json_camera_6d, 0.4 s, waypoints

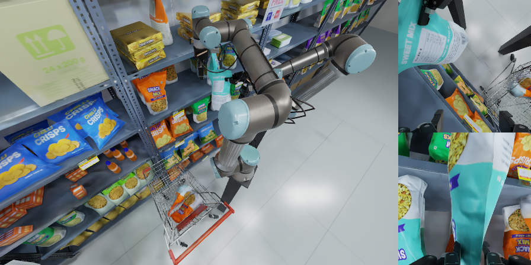R 188 -360 1060, -81 -15 57, -51 66 -55, 26. L 16 -334 923, 3 54 84, -7 84 -53, 71. Camera 844, 0 -59 -81
{"right": {"position": [0.188, -0.360, 1.060], "rotation": [0.295, 0.737, 0.608, -0.509, 0.660, -0.553], "gripper": 0.026}, "left": {"position": [0.016, -0.334, 0.923], "rotation": [0.997, 0.039, -0.064, -0.068, 0.842, -0.535], "gripper": 0.071}}

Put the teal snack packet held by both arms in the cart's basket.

{"right": {"position": [0.108, -0.274, 1.013], "rotation": [0.241, 0.590, 0.771, -0.114, 0.806, -0.581], "gripper": 0.000}, "left": {"position": [0.029, -0.337, 0.917], "rotation": [0.998, 0.015, -0.069, -0.052, 0.814, -0.578], "gripper": 0.070}}
